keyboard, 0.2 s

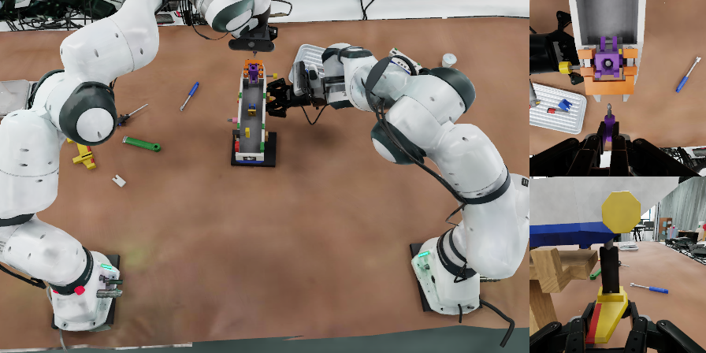R -20 1088 791, -97 23 0, 0 1 100, 48. L -26 925 874, 1 97 25, -100 0 4, 12. Camera 1221, 0 90 43, 100 0 0

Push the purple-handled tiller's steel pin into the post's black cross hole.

R> d1 w1 x40 L> x12
